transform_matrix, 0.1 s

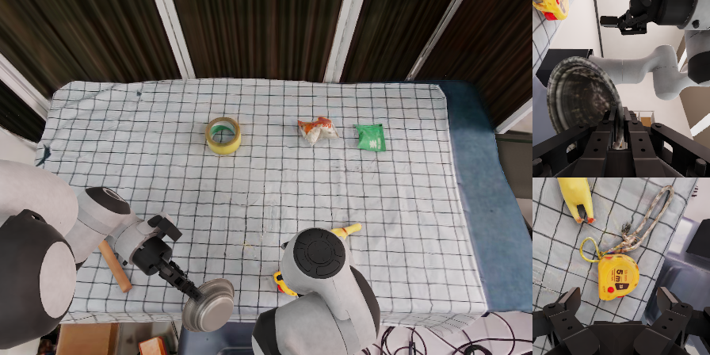R 320 -84 105, 2 1 -100, -93 -38 -3, 85. L 271 130 142, -58 -81 0, 0 0 100, 7. Camera 222 -25 866, 41 3 -91, 5 -100 -1
right matrix: 0.378 -0.926 0.024 0.320 -0.926 -0.377 0.012 -0.084 -0.002 -0.027 -1.000 0.105; gripper: 0.085
left matrix: 0.814 0.001 -0.581 0.271 -0.581 -0.004 -0.814 0.130 -0.003 1.000 -0.003 0.142; gripper: 0.007

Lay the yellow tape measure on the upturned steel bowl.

right matrix: 0.372 -0.928 -0.002 0.322 -0.928 -0.372 0.001 -0.080 -0.001 0.002 -1.000 0.058
left matrix: 0.814 0.002 -0.581 0.271 -0.581 -0.004 -0.814 0.130 -0.004 1.000 -0.003 0.142; gripper: 0.000
